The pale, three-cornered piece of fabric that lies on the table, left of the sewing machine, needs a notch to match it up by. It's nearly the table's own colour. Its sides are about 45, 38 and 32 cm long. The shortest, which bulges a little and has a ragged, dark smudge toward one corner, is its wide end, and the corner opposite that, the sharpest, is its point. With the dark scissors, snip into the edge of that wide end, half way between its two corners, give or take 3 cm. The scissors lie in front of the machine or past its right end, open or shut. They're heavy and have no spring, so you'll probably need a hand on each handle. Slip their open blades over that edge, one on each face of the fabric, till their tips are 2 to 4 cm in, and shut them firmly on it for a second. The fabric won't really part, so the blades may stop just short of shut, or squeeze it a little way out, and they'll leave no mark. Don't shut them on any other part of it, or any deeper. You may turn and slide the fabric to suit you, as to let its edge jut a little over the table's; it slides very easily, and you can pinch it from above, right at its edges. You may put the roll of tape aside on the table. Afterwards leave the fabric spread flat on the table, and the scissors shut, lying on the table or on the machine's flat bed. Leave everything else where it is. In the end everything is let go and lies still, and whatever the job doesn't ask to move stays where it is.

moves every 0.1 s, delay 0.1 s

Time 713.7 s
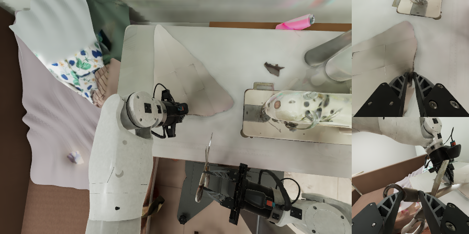C582 R512612213406525523528517595037e647604176 L495640264542590507513502401010e476551185

R532494486523491491490 L502518486
R532495486523491490490 L502514489
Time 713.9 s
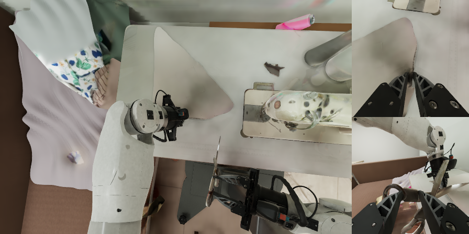C582 R519611210406528521522500597037e655601179 L495643261542590507512502401009e475552184

R532494486524491490490 L502509493
R532495487524491491490 L501507494
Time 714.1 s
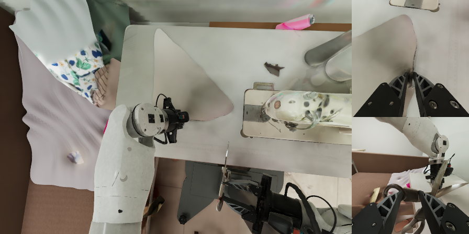C582 R524610208407531521517486598037e660598181 L495644260542590507512502401010e475552184

R531496488523491491490e530480506 L501504496499500500516
R530497489523491490490e527480504 L501503497499500500516
